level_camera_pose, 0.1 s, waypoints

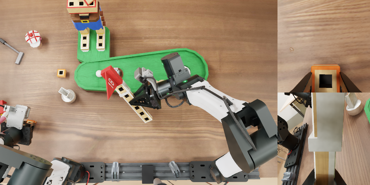R -26 781 202, -91 34 -24, 0 57 82, 16. L -415 877 135, 8 87 49, 98 1 -18, 31. Camera 907, -1 96 28, 100 1 0
R493695301409534476500557582016 L396719284508587549598501482031

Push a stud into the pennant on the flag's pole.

R495694302406533489514567573000 L396719284508587549598501483019
